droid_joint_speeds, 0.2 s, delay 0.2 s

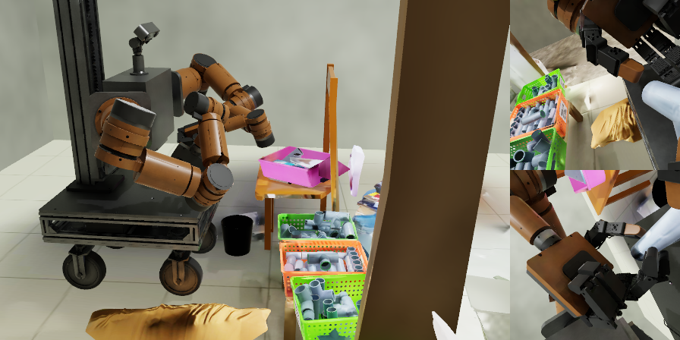R joints 157 -95 45 102 104 -117 39, 147 -113 305, 8 96 -28, 94 3 35, 57, tips -94 -72 150, -108 -132 156, -84 -149 152, -37 -90 42, -19 -109 35. L joints -153 -107 -58 31 -92 -118 -23, 138 -28 312, 18 -62 -77, -88 -45 16, 28, tips -96 78 145, -101 121 149, -62 118 142, -36 90 43, -18 109 35. Camera 568 -1835 973, -10 93 -34, 99 11 0

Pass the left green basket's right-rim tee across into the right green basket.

[0.00, 0.05, -0.04, -0.04, -0.01, 0.09, -0.18, 0.63, 0.000, 0.000, 0.000, 0.000, 0.000, 0.000, 0.000, 0.000, 0.000, 0.000, 0.000, 0.000, 0.000, 0.000, 0.000, 0.04, 0.02, -0.04, 0.02, -0.08, -0.05, -0.15, 0.83, 0.000, 0.000, 0.000, 0.000, 0.000, 0.000, 0.000, 0.000, 0.000, 0.000, 0.000, 0.000, 0.000, 0.000, 0.000]
